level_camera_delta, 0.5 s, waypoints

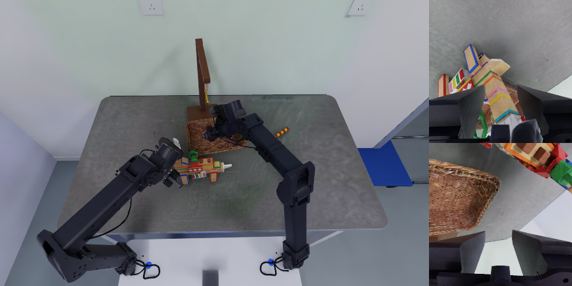R -26 754 545, -69 68 26, -67 -44 -60, 35. L -175 738 375, -3 86 51, -77 -35 54, 39. Camera 955, 1 83 56, 100 -1 0

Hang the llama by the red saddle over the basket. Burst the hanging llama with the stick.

R577550540474561477499 L555484504555460470499
